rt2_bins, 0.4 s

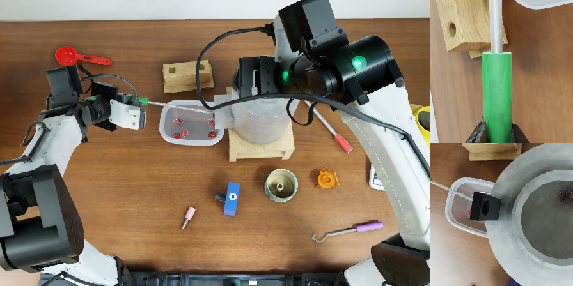R 360 -44 324, 39 37 -85, 19 -93 -32, 95. L 432 258 114, 58 -40 -71, -73 13 -67, 14. Camera 30 33 898, 35 1 -94, 1 -100 -1

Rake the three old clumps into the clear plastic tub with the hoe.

0 128 128 128 128 128 128 1 128 136 128 118 130 130 255
